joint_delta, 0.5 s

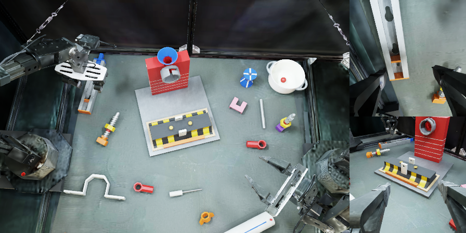R joints 54 0 65 -87 88 155, -22 -186 162, 60 80 -6, 80 -60 3, 60. L joints 58 -8 37 1 58 -22, 232 323 87, 1 -1 -100, -19 -98 1, 59. Camera -180 24 943, 36 2 -93, 5 -100 0

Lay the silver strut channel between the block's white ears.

L534496527502486494501
